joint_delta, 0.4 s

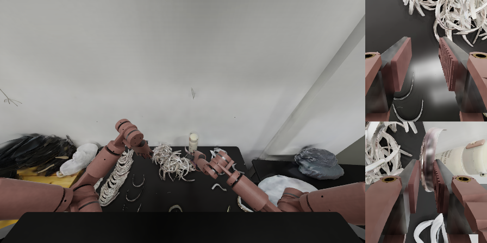R joints -76 106 64 -81 -27 56 -27, 525 -63 185, 71 16 -69, 70 -29 65, 13. L joints -111 -113 118 -99 9 110 -31, 471 204 237, 21 -6 -98, -21 -98 2, 28. Torso joints 270. Base. Camera 56 0 884, 75 0 -66, 0 -100 0

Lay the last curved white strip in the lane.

R452446319514274397617487 L500500500500500500500501
